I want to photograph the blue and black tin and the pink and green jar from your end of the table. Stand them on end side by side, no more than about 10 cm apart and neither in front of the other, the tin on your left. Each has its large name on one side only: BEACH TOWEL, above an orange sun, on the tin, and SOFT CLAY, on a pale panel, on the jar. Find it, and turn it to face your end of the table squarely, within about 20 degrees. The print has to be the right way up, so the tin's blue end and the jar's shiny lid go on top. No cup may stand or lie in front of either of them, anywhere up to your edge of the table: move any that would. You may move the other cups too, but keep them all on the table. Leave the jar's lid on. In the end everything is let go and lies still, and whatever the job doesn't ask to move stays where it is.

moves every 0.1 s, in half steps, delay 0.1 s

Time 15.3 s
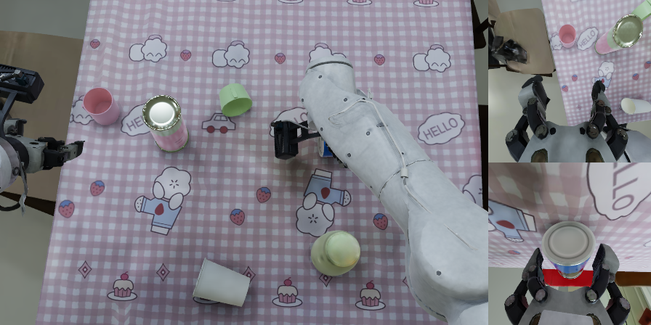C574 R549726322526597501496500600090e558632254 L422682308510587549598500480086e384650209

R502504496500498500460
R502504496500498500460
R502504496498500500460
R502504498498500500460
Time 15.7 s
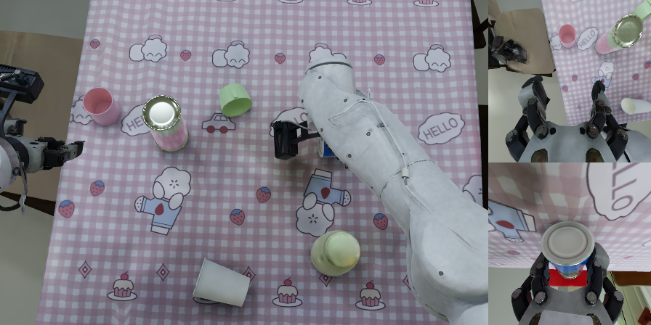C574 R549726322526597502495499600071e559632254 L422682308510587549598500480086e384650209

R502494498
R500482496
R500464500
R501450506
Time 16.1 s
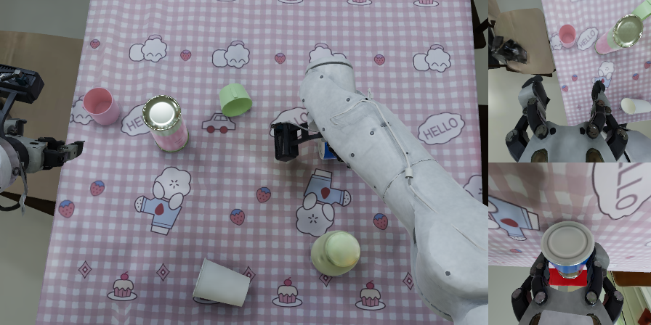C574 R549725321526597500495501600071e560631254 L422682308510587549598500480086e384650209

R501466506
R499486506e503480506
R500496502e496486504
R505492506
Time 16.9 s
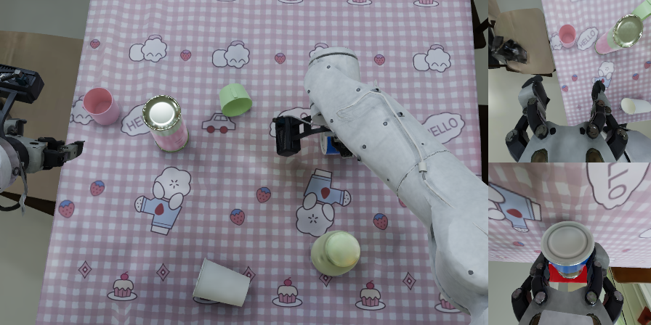C574 R550720321526597501495500600071e564627255 L422682308510587549598500480086e384650209

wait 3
R494490499501506506490
R488478497501512510490
R482476498502520518490
R474482497503524526490
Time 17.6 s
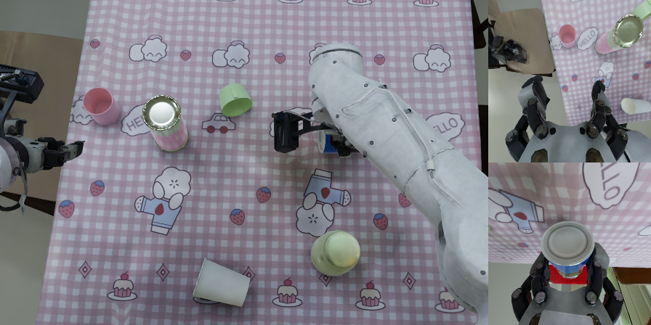C574 R547717321520598500501500600071e567626255 L422682308510587549598500480086e384650209

R471488495503526530490
R471488495505526530490
R471490495505528530490
R471492493505526530490
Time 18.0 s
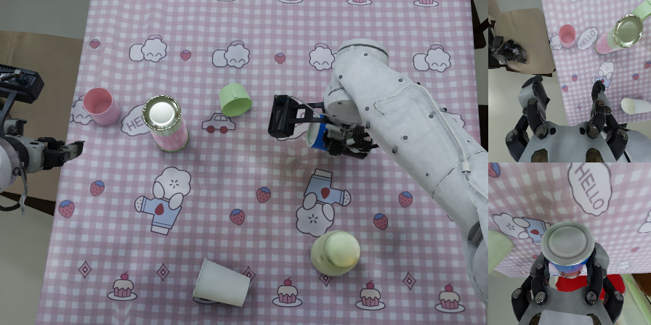C574 R541714320500600501520499598071e575625254 L422682308510587549598500480086e384650209

R471494491507526527490
R471496489509526527490
R469496489511526527490
R471496489511526527490
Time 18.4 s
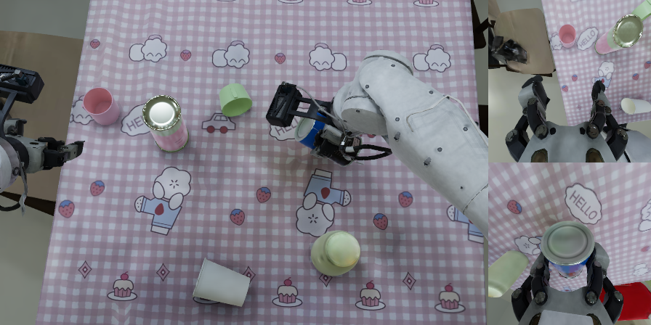C574 R535712319481598510540498592071e585626249 L422682308510587549598500480086e384650209

R471494489511526527490
R471494489513526525490
R471496489515526525490
R471498487517526524490
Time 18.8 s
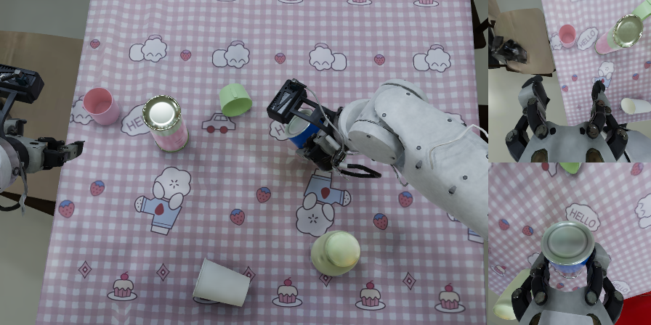C574 R529711319467591524557499582071e594629243 L422682308510587549598500480086e384650209

R473498487516526522490
R471496487516524521490
R469496489518524520490
R471498489520526520490
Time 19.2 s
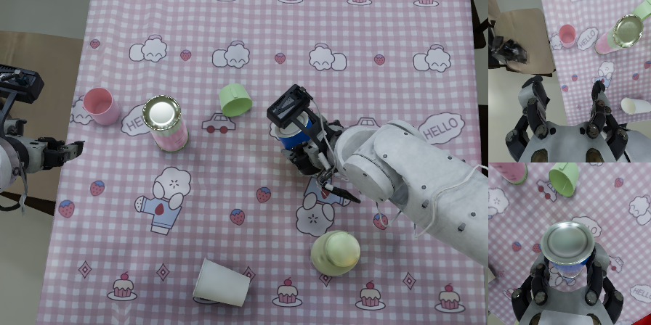C574 R523709318460581543572499569071e600633237 L422682308510587549598500480086e384650209

R470500485520526518490
R470500485522526518490
R468498485522524518490
R468500485522524516490
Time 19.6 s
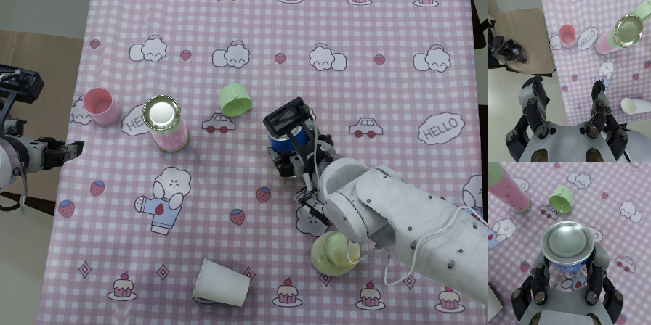C574 R518708317461566564585499553071e601640231 L422682308510587549598500480086e384650209

R467498487523526514490
R462498484523524514490
R462502484523524512490
R464502485525526512490
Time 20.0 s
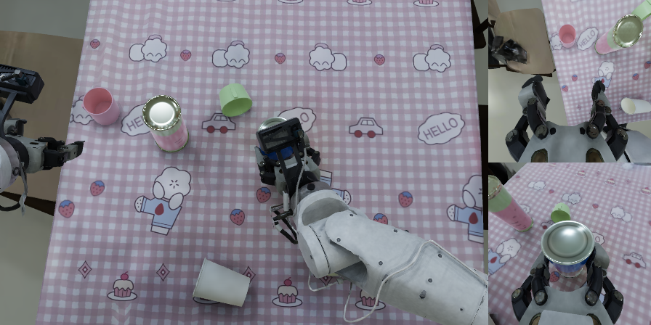C574 R512706316470549582594499535071e596650227 L422682308510587549598500480086e384650209

R465506487525526510490e438576462
R469510487525526508490e427578453
R477524488517520506490
R485536489510512503490
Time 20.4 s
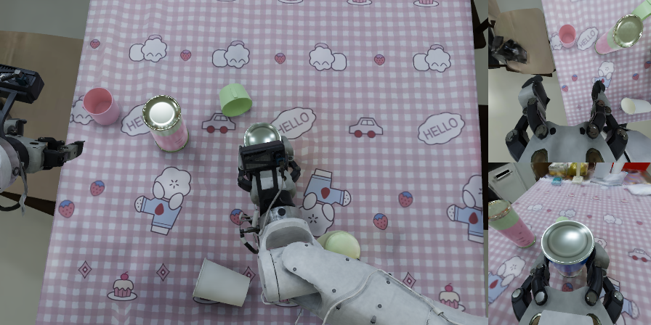C574 R506705315483530594598500518071e585662221 L422682308510587549598500480086e384650209

R496526496506508501490
R500522496
R500518498e485518475
R502520498e485518473
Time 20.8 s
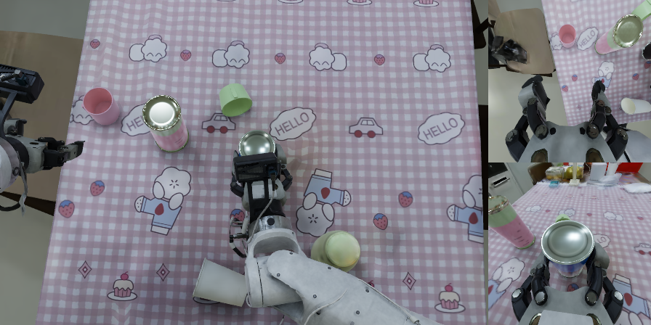C574 R504710314486526596599500514071e578667217 L422682308510587549598500480086e384650209

R502520498
R502520498
R500516500
R502514498
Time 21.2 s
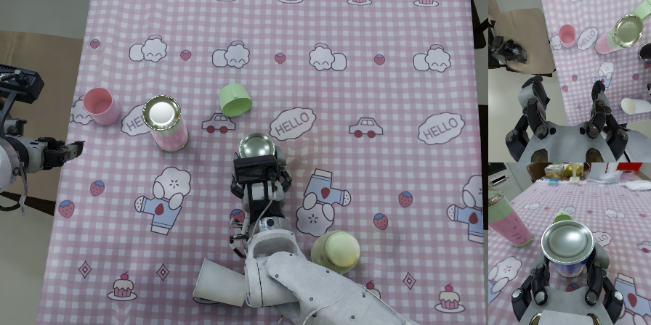C574 R505713314487526596599500514071e576669214 L422682308510587549598500480086e384650209

R502506500e492510485
Re492508485
R502504498
R500504498
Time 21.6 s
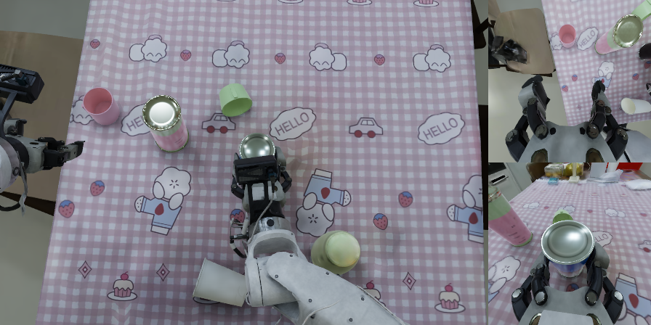C574 R505714314487526596599500514071e575670213 L422682308510587549598500480086e384650209

hold
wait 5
R500500500500500498519
R500500500500500498519
R501484492500500500516 L522506500496498500500e488480519
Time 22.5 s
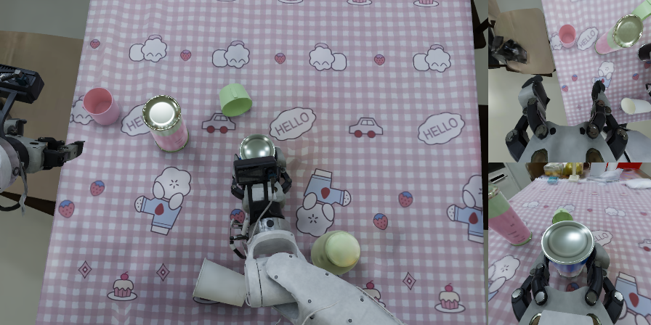C574 R505714314487526596599500513079e575671212 L422682308510587549598500480086e384650210

R501466486 L546512501492496501500e494478539
R504450480e522500480 L561514504490496503506
R508442477e524500476 L569514503488494503506
R512452477 L566512501488496501500e522492556
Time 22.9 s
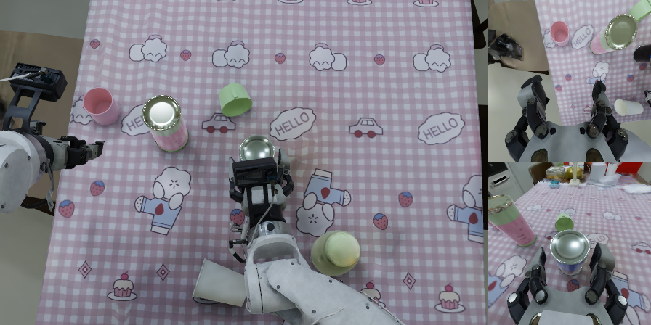C574 R505707311487526596599500514088e579670211 L431685308507590544599500484089e385648216

R526454477 L565512504490496501505e518482557
R540450476 L561512506490496503505
R544448478e543492464 L565514504488496503500
R553458483e537494450 L563512504490496503505e520464562
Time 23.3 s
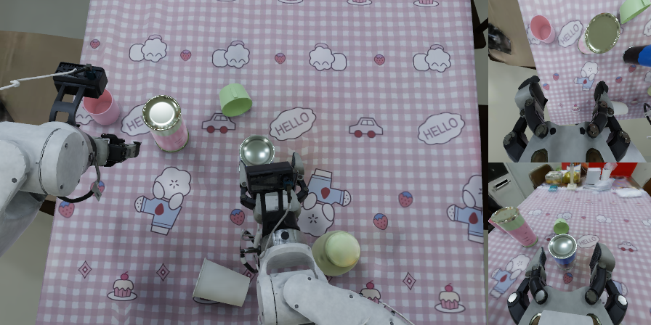C574 R510697306487526596599500514088e586668207 L444688308505593537599499487095e390646227

R567474483 L563512504490496503500
R573480487 L563512506490496503500
R569480489e543482451 L565512504488496501505e538470557
R573482491e539482444 L563512504488496503500
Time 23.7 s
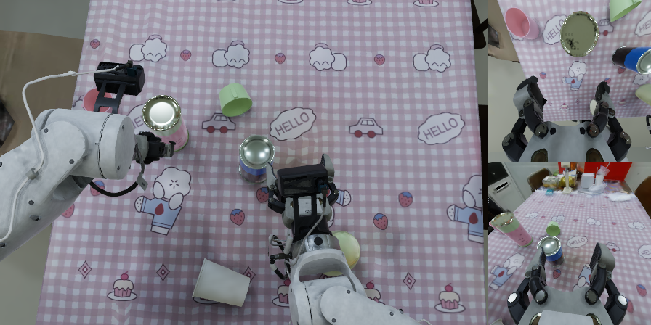C574 R522690304486526596599500514088e595665199 L457691308503596529600499491100e396641238

R575488488 L559510506490496503500
R575490488 L563512504490496501500
R573488491 L563514504490494501500
R574488493e538466460 L564514502488494501500
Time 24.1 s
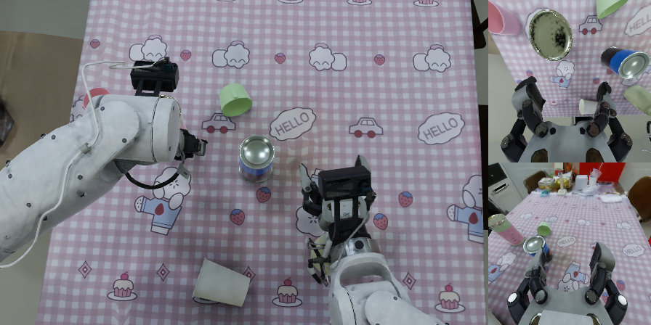C574 R536687302487526596599501514088e603659190 L470693308502598522600500495103e406637247

R574488493e534464458 L563514504488494501508
R577490490 L563512506490494501508
R575490490 L562514502490494501505e565476530
R573490491 L562514502488494501505e567474527
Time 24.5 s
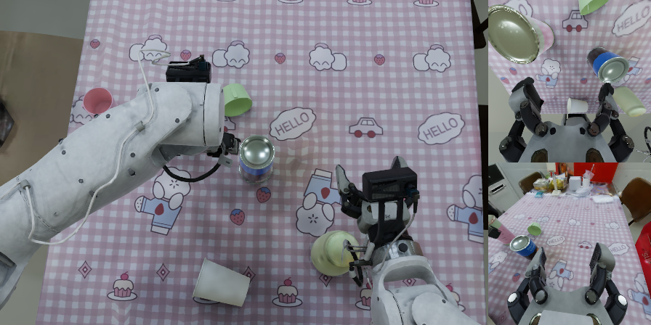C574 R551685301487526596599501514088e611651183 L483697308501599513600499499110e419635253

R572492493 L557512508490496503505
R568492493 L557510506490496501500
R544496494 L536508502494496501500
R536498494 L528506501496496500500
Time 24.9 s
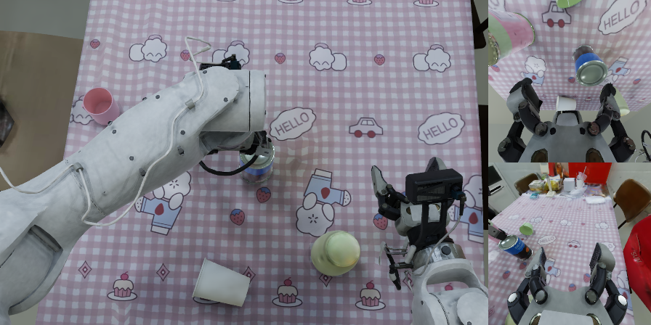C574 R564683300487526596599500513088e618641180 L494699309500600506600500502115e432631257

R534498495 L528506501494496501500e537476510
R536496496 L532504501494498501500e539472510
R530500497 L517502510
R524500498 L517504504498498500500
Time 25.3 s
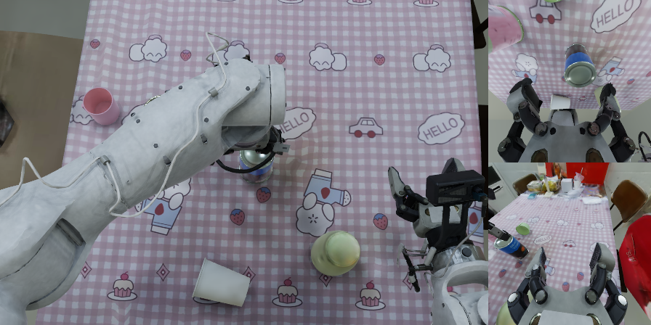C574 R570681299487526596599501514088e621635179 L500700309500600503600500504115e439628258

R520500496 L516504500
R516500496e503490494 L514502503
R516502498e501492494 L514500503498500500500e520480504
R516502498 L514500503e521478506
